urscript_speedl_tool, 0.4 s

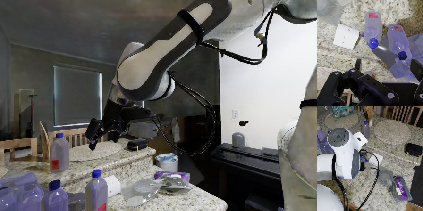R -191 128 440, -42 88 22, -46 0 -89, 87. Camera 417, 0 -1 100, 100 2 0

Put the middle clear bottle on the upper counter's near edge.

speedl(in_tool([-0.022, -0.034, 0.129, 0.00, 0.35, 0.00]), a=5)
rq_move(0)
